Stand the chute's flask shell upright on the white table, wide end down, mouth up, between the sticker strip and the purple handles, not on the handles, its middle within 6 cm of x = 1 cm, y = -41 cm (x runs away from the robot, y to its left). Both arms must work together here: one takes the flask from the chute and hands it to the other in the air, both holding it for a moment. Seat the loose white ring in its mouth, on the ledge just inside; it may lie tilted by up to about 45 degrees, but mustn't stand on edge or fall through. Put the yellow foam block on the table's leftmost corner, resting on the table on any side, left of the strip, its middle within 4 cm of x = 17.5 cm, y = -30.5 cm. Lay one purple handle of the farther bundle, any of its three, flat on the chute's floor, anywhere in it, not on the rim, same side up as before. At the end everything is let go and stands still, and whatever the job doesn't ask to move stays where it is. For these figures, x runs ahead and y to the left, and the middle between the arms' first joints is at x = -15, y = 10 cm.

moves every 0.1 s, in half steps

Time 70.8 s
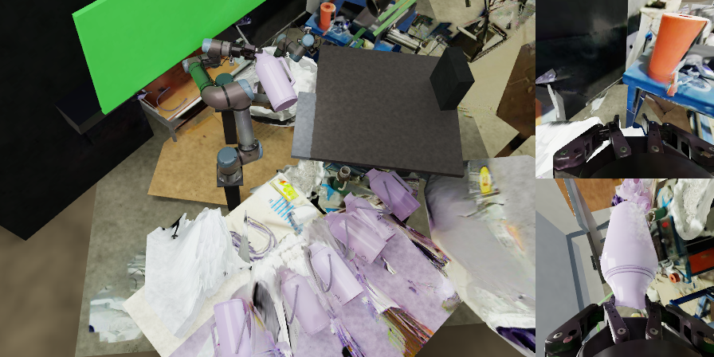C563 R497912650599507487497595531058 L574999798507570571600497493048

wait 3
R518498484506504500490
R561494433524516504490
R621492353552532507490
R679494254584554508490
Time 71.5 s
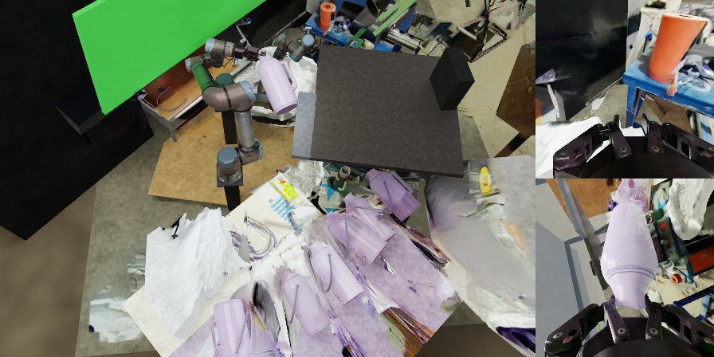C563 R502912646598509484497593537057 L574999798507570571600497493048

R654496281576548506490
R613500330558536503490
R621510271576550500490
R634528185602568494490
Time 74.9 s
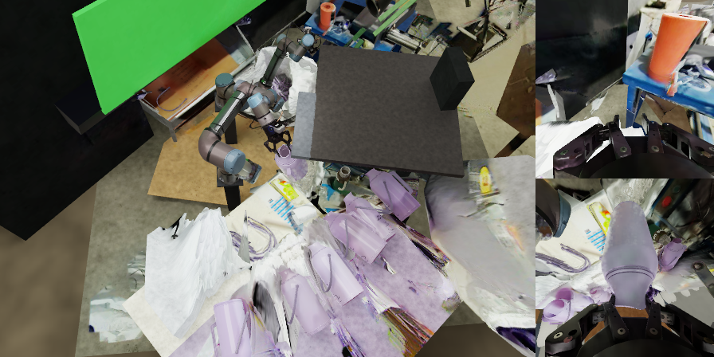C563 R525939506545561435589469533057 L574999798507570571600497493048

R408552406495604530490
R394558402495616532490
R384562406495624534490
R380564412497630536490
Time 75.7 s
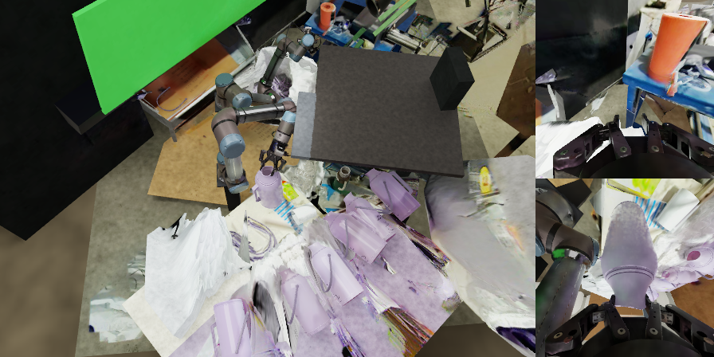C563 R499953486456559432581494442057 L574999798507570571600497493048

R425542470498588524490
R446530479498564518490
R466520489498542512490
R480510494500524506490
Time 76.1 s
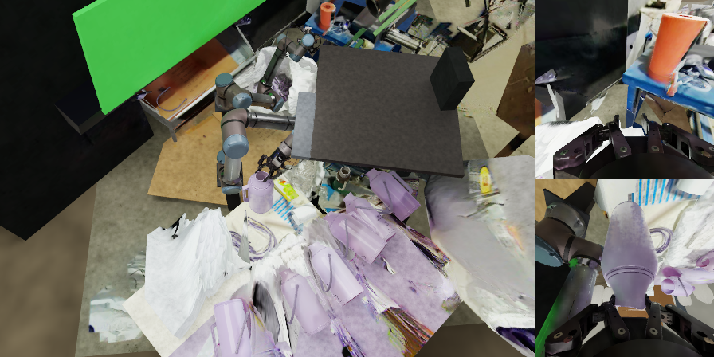C563 R492957483433554449561499420057 L574999798507570571600497493048

R490504498500512504490
R494502498500506502490
hold
hold
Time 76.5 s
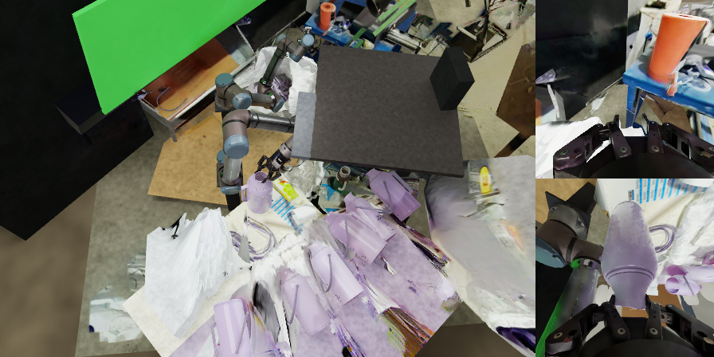C563 R491958482431553451558500418057 L574999798507570571600497493048

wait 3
R500520502
R500560502
R500580502
R500572500
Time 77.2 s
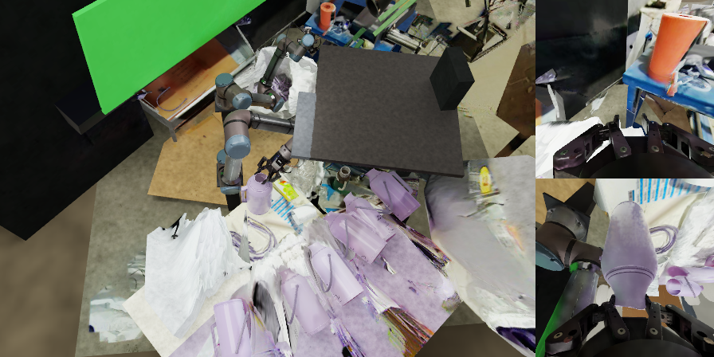C563 R491963483430553452557500418057 L574999798507570571600497493048

R500552500
R500530500
R500516500
R500508500
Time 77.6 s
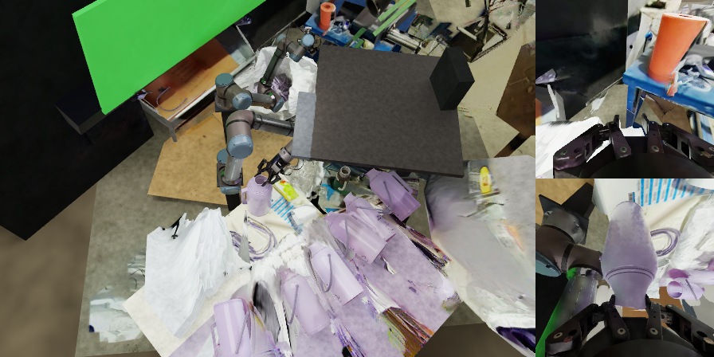C563 R490967482430553452557500418057 L574999798507570571600497493048

hold
hold
hold
hold
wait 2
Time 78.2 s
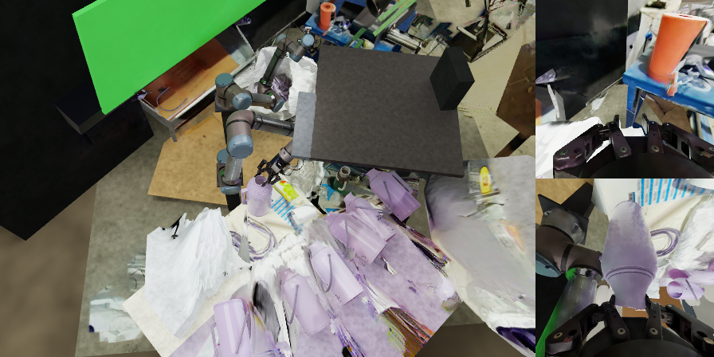C563 R490968482430553452557500418057 L574999798507570571600497493048

R502498500500500498530 L500500500500500500478
R502498500500500498530 L500500500500500500478
R502498500500500498530 L502500500500500500478
R502498500500500498530
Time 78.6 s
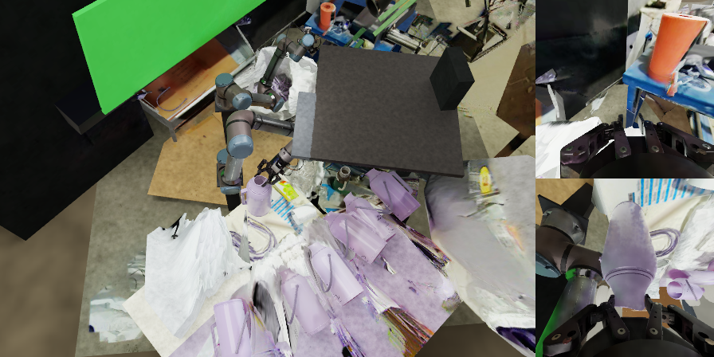C563 R490968482430553452557500418070 L574999798507570571600497493030

R502496500500500500526 L500500500500500500493
R502496500500500500509
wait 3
R494490498502504496500
R474466493506518482500
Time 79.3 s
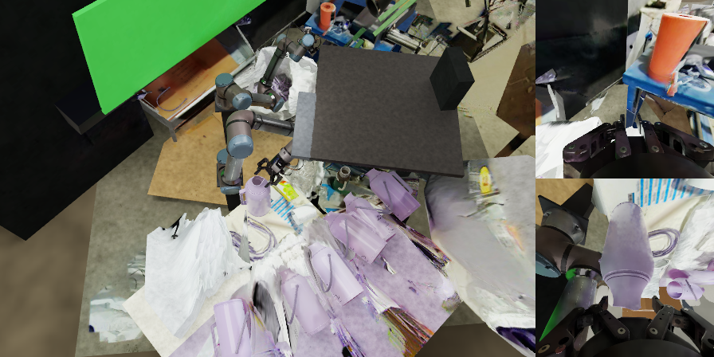C563 R491967482430553452557500418087 L574999798507570571600497493026

R442428483509538462500
R400384478515560438500
R352342481514580418500
R308310496514592402500
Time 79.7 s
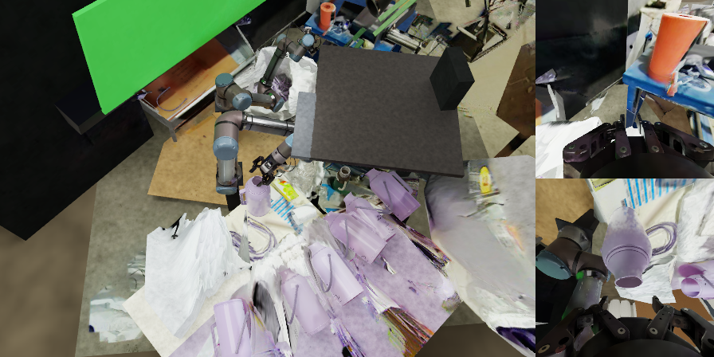C563 R481956480436570470537494407087 L574999798507570571600497493026

R338344503508574422500
R314338526504574418500
R309346548498568420500
R347382545497552438500
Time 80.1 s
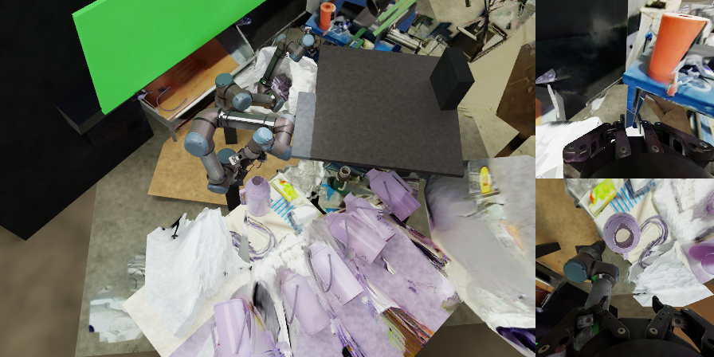C563 R459936482457590490503490401087 L574999798507570571600497493026

R351392557495548442500
R383420554495536456500
R417444542495526470500
R447466529498516480500
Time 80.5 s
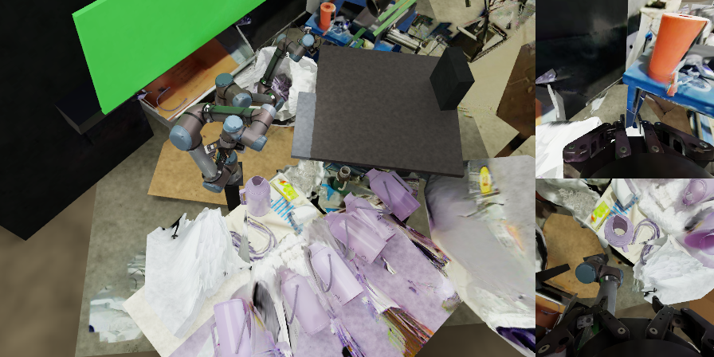C563 R445925487474596493484489402087 L574999798507570571600497493026

R470482517498510490500
R486492508500504494500
R494496504
R496498502
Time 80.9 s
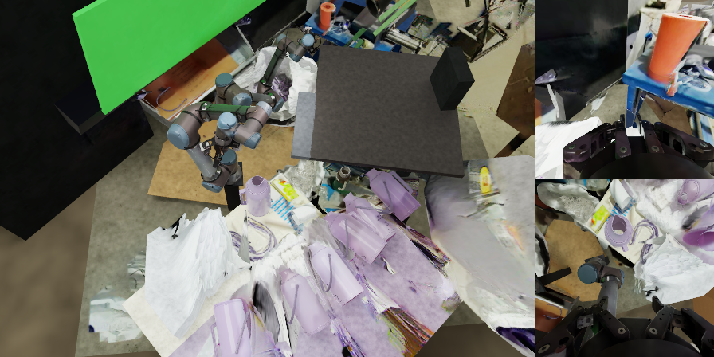C563 R442923489477597494481489402087 L574999798507570571600497493026

hold
hold
hold
hold
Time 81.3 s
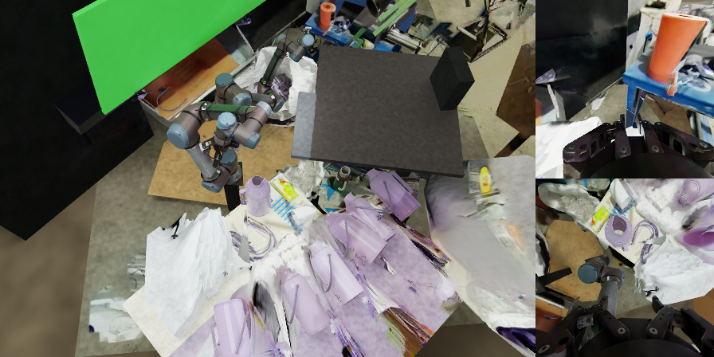C563 R442923489478597494481490402087 L574999798507570571600497493026

hold
L516492482500502496500
L553470431498512488500
L603438350495526474500
L655396247489542460500
L635404273491538464500
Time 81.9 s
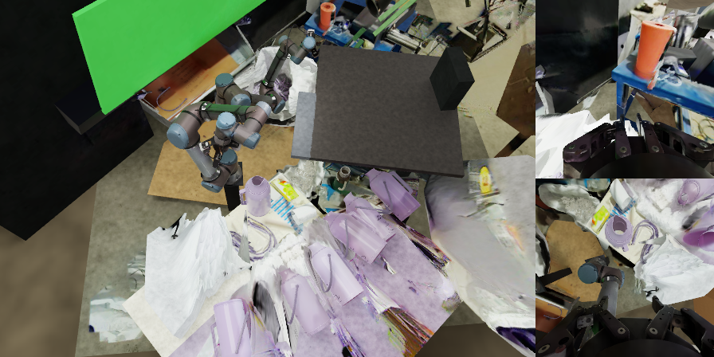C563 R442923489478597494481490402087 L585999783520571568598488484026

L600426322491528472500
L611404254487538464500
L582424306489530472500
L602384184481548458500
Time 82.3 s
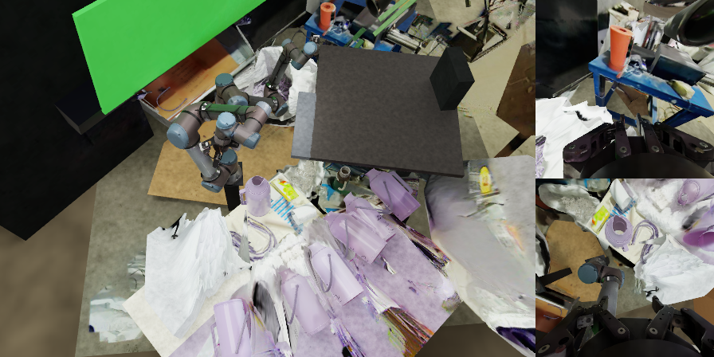C563 R442923489478597494481490402087 L598999757538570561592474471026

L577404242483540468500
L554426299488532476500
L548394203477546466500
L533416263481536474500
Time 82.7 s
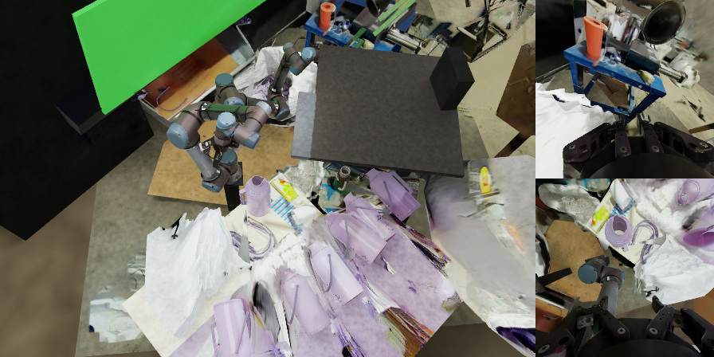C563 R442923489478597494481490402087 L607999726556567548582461459026

L522432308486530478500
L504398202475546471500
L497418260480538476500
L496432304484530480500
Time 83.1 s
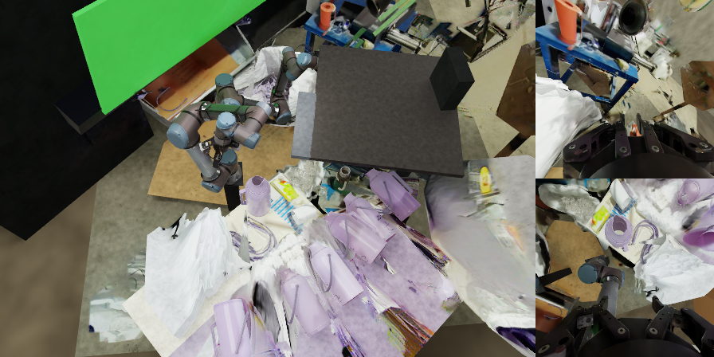C563 R442923489478597494481490402087 L609993696570564532570448450026

L462402205473548475500
L465420265478538480500
L468436309482532484500
L424408224474546479500
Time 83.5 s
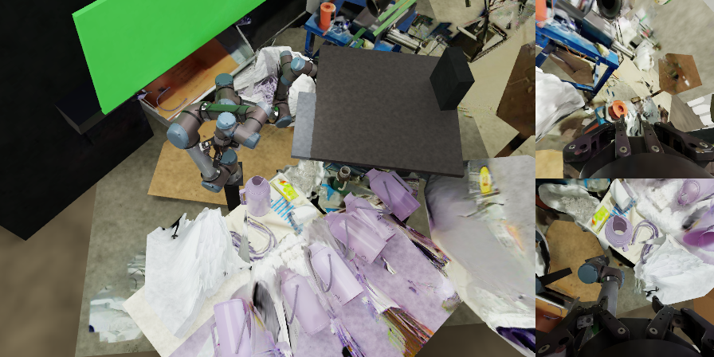C563 R442923489478597494481490402087 L605984668579560515557439445026

L435428281478538482500
L380398190468556479500
L397418256474544483500
L418438318480534488500
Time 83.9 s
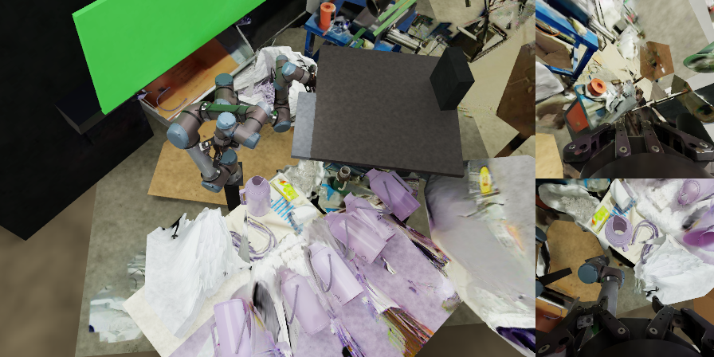C563 R442923489478597494481490402087 L595974637584554493541428444026

L380426286474542487500
L345418261470550487500
L364430297474544489500
L352432305474544491500
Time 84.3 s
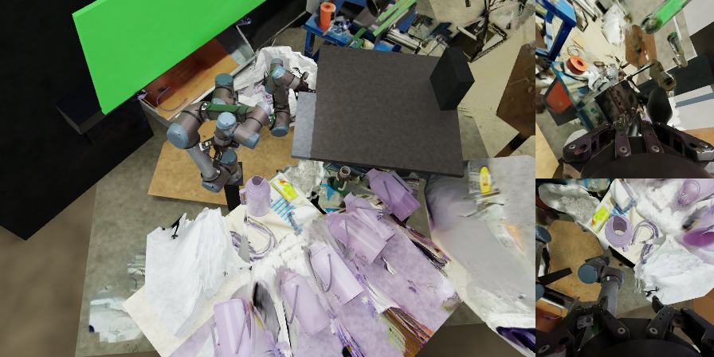C563 R442923489478597494481490402087 L580966612583548472527421446026

L377446351480534492500
L410462398486524496500
L443474437492516498500
L467484467496508498500
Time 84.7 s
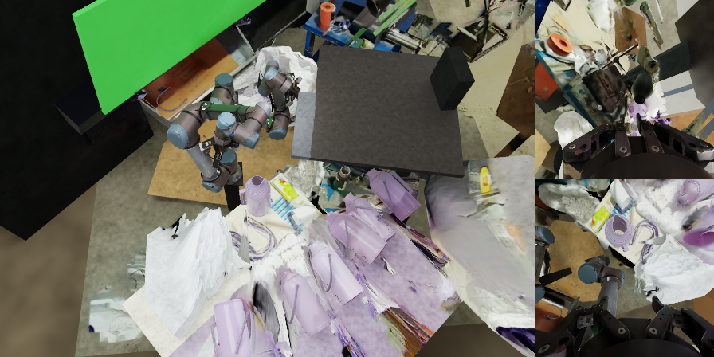C563 R442923489478597494481490402087 L568961598580544460520417448026

L484490484
L492494492
L496496496
L498496498
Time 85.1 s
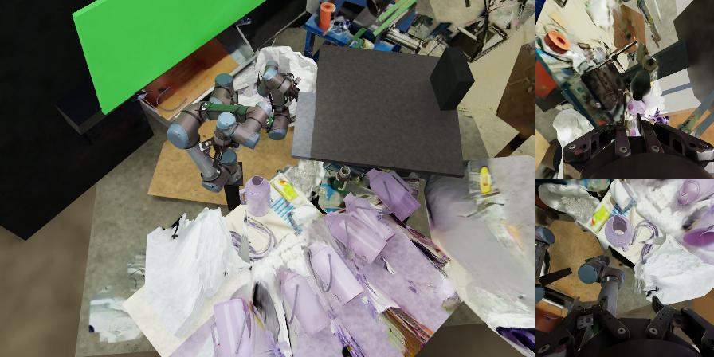C563 R442923489478597494481490402087 L567960596580543459519416448026

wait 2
L513528474498502510500
L544614401495504534500
L566750301495506568500
L560740313495506564500
L541698349497504550500
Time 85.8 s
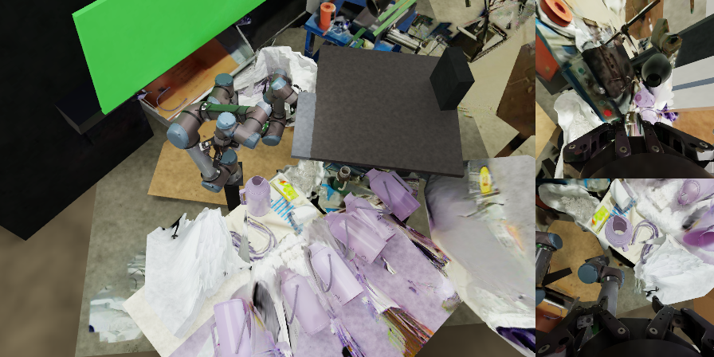C563 R442923489478597494481490402087 L573979580569557456533420450026

L516796294503502566500
L503738338505502550500
L497694372505502540500
L460798323513500556500
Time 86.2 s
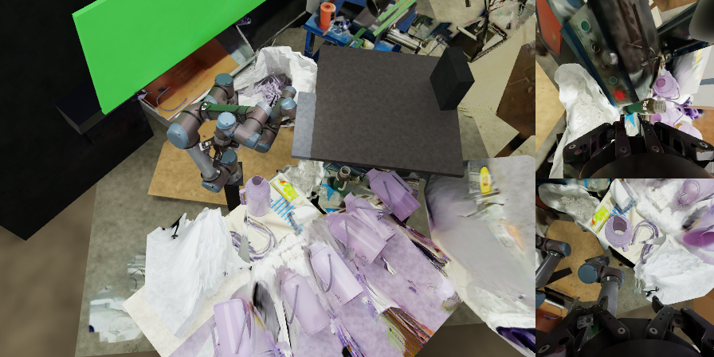C563 R442923489478597494481490402087 L575999560555570456549429449026

L463740363511500544500
L466696391509500536500
L433760369515498542500
L444704403513498532500
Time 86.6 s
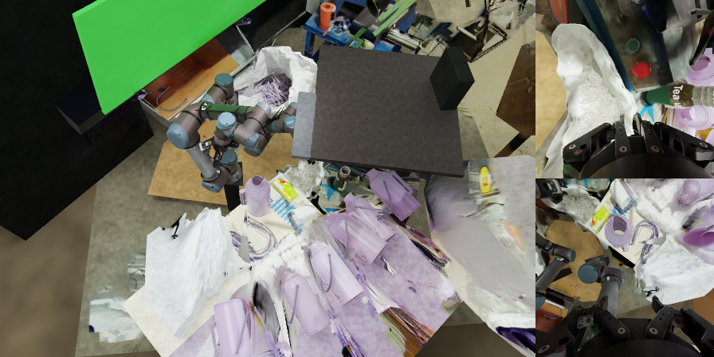C563 R442923489478597494481490402087 L570999544542581459560441446026

L432714403515498532500
L447656433510500524500
L463606459508500516500
L478564476504500510500
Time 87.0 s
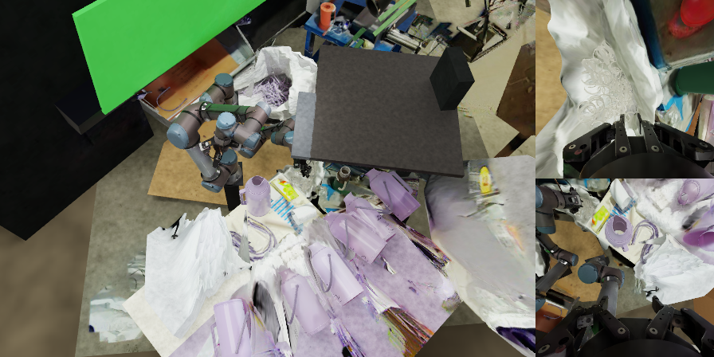C563 R442923489478597494481490402087 L564999535534587463566450444026

L490534490
L494520496
L498512498
L498508500
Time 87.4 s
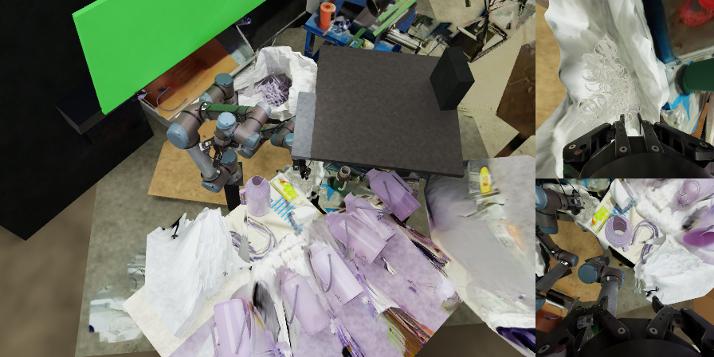C563 R442923489478597494481490402087 L563999534533587464567452444026

L498506500
L498506500
L500506500
L500506500
L500506500
L500506500
L500504500
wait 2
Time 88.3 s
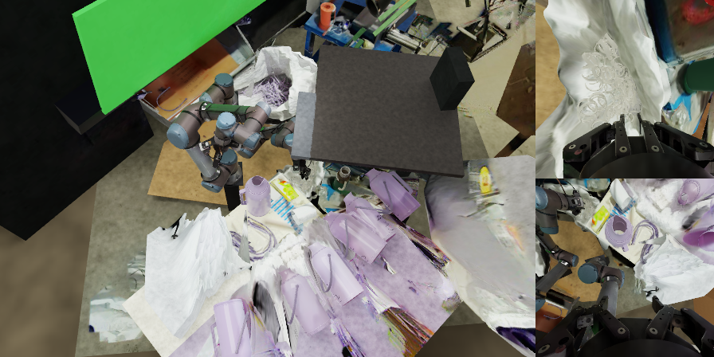C563 R442923489478597494481490402087 L563999534532588464567452443026

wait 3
L514528488
L541590457
L563658431
L565678427
L549646441
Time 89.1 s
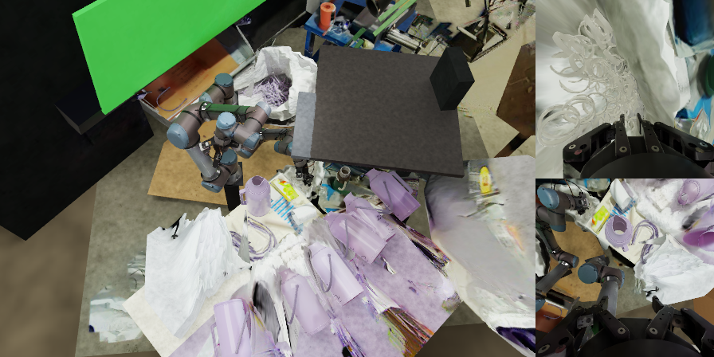C563 R442923489478597494481490402087 L569999528532588464567452443026

L531600461
L516556480
L508528490
L504512496
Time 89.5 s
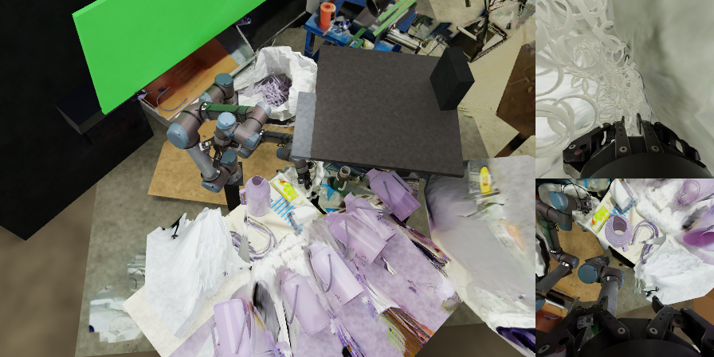C563 R442923489478597494481490402087 L572999524532588464567452443026

L502506498
hold
hold
hold
hold
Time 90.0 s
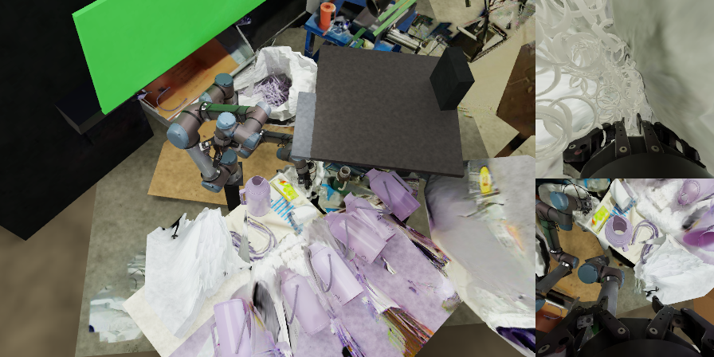C563 R442923489478597494481490402087 L572999524532588464567452443026

L500500500500500498474
L498498500500500500474
L498498500500500500474
hold
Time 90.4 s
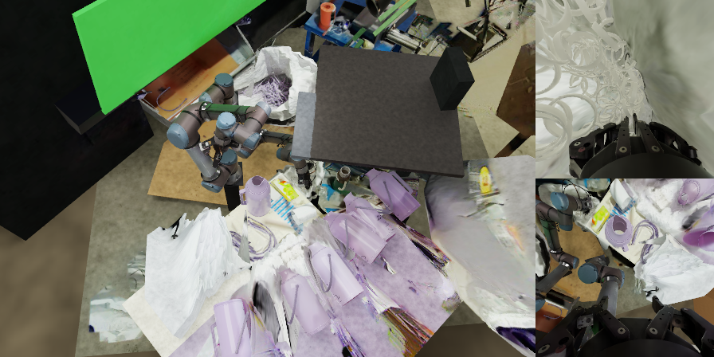C563 R442923489478597494481490402087 L571999524532588464567452443009

L496494502500500500490
L492492504500500500493
L494492504500500500493
L496494504500500500493
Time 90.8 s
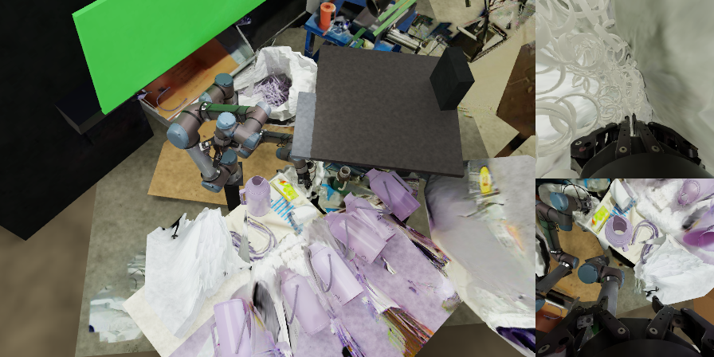C563 R442923489478597494481490402087 L571999524532588464567452443007

L496496502
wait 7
L500486504
L494454518498502498493
L485404538
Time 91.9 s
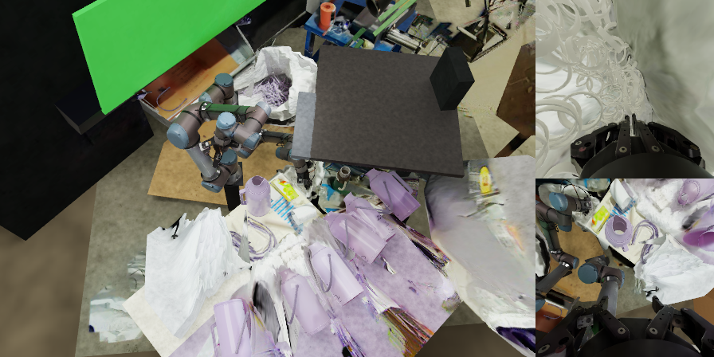C563 R442923489478597494481490402087 L570999525532588464567452443007

L471348565496504494493
L452300593494506492493
L428270619492506490493
L438314599494506492493
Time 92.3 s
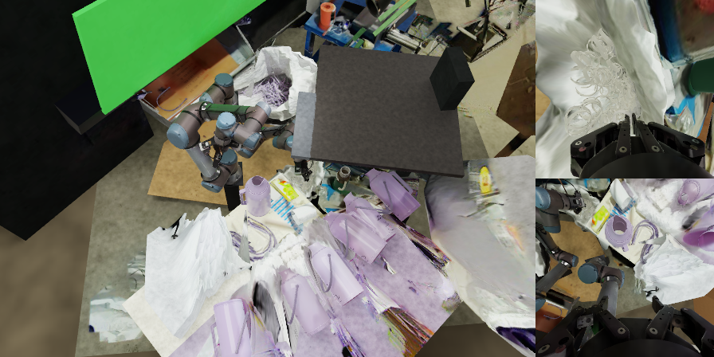C563 R442923489478597494481490402087 L565999535533586461565449443007

L416312614494506492493
L397320624494506492493
L373322639494506490493
L394364612494506492493
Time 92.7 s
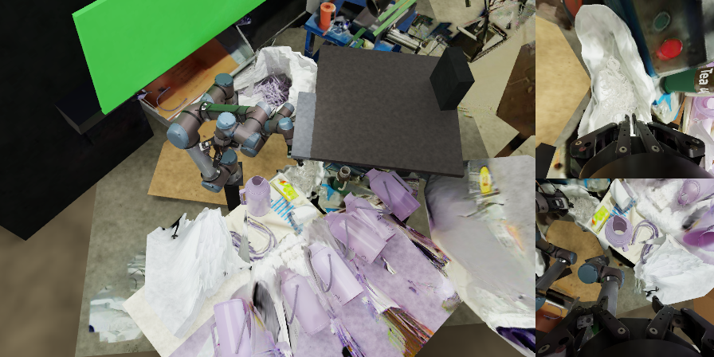C563 R442923489478597494481490402087 L553999549535584458562446443007

L386382612494506492493
L388406604494506492493
L394422596496504492493
L412442576496504492493
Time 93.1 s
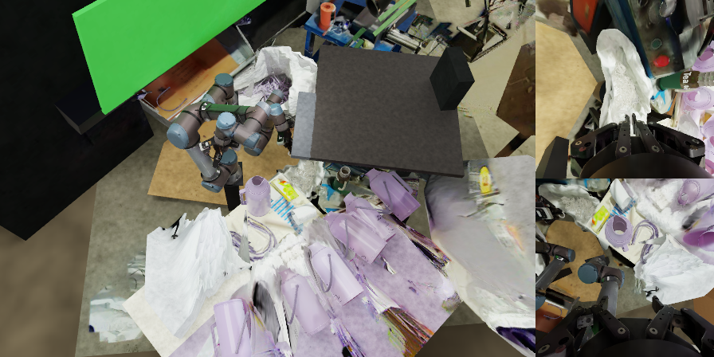C563 R442923489478597494481490402087 L540999562537582456559443443007

L439462551498502494493
L465478531
L482488516
L492492508
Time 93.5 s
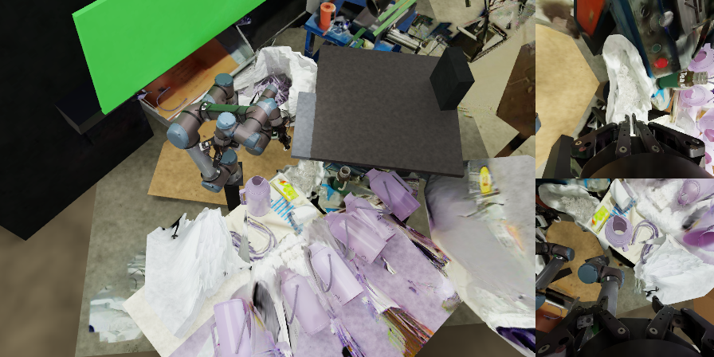C563 R442923489478597494481490402087 L534999567538581455557441443007

L498496504
L500496502
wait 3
L502496500
hold
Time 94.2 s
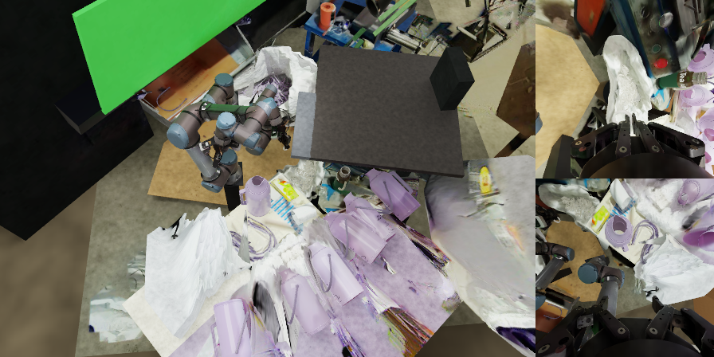C563 R442923489478597494481490402087 L534999567538581455557441443007

hold
hold
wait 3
L502500496
L506494486500502502493
